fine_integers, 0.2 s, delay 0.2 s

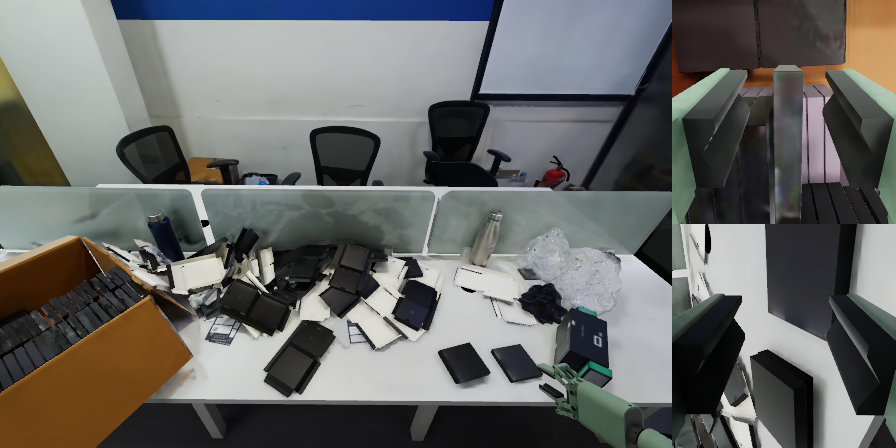R 476 -529 81, 81 15 -57, -56 -10 -82, 39. L 570 926 227, 10 15 -98, 82 -57 -1, 35. Base. Camera 99 -1 821, 82 0 -58, 1 -100 0
47563,-52901,8093,-17578,14605,-7654,3874,57035,92596,22733,-27031,-14062,-2329,3496,0,0,0

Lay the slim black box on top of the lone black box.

47563,-52901,8093,-17538,14641,-7630,3978,57314,92577,22562,-27009,-14109,-2433,3056,-2,0,1
